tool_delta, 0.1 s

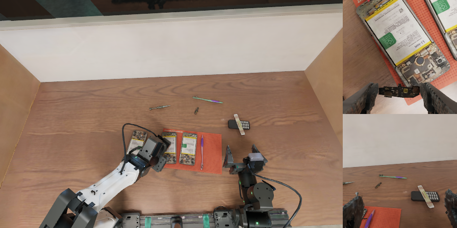R 252 680 213, -2 5 100, 100 3 2, 92. L -75 822 226, 24 89 38, 81 3 -58, 47. Camera 873, -2 88 48, 100 2 0

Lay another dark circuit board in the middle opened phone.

R500500500500500500500 L568489511514507457495
